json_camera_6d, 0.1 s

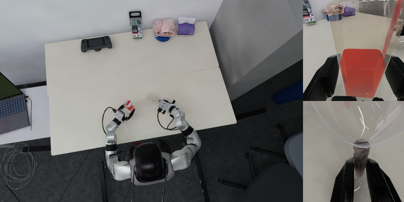R 65 6 1196, -54 -42 73, 51 -85 -11, 14. L -132 39 1162, 62 -71 33, 78 61 -16, 56. Camera 1238, 0 -24 -97
{"right": {"position": [0.065, 0.006, 1.196], "rotation": [-0.667, -0.314, -0.676, 0.511, -0.853, -0.107], "gripper": 0.014}, "left": {"position": [-0.132, 0.039, 1.162], "rotation": [0.084, -0.355, -0.931, 0.779, 0.606, -0.161], "gripper": 0.056}}

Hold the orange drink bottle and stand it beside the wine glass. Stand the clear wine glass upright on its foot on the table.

{"right": {"position": [0.034, 0.004, 1.194], "rotation": [-0.568, -0.323, -0.757, 0.534, -0.844, -0.041], "gripper": 0.007}, "left": {"position": [-0.136, 0.048, 1.161], "rotation": [0.084, -0.364, -0.928, 0.800, 0.580, -0.155], "gripper": 0.051}}
